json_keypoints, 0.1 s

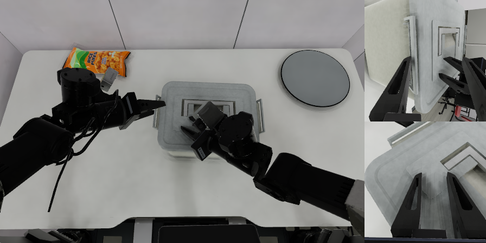R 284 10 157, 58 66 -47, 75 -66 0, 30. L 319 94 177, 38 -81 -45, -2 -49 87, 61. Camera 77 27 673, 38 0 -92, 0 -100 0
{"right": {"points": [214.1, -69.8, 213.7, 265.4, 26.2, 157.4, 302.9, -6.9, 157.3]}, "left": {"points": [273.5, 190.6, 230.8, 318.1, 73.7, 211.7, 319.4, 113.4, 141.5]}}

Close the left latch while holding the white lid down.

{"right": {"points": [214.8, -70.1, 210.3, 265.6, 25.4, 152.5, 303.3, -8.0, 152.5]}, "left": {"points": [276.8, 212.5, 210.8, 322.3, 94.5, 207.8, 322.1, 123.2, 133.6]}}
